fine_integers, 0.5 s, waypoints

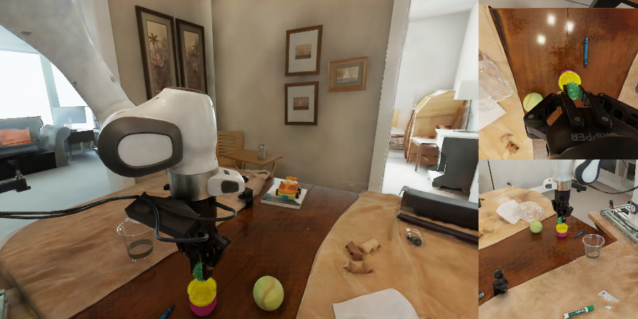R 401 -103 98, 1 0 -100, -28 96 0, 29. Camera 204 -449 435, 63 73 -27, 75 -66 -1
40121,-10265,9818,-4420,31024,-19,2891

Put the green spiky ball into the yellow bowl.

40238,-10292,6813,-4355,31107,-41,4632
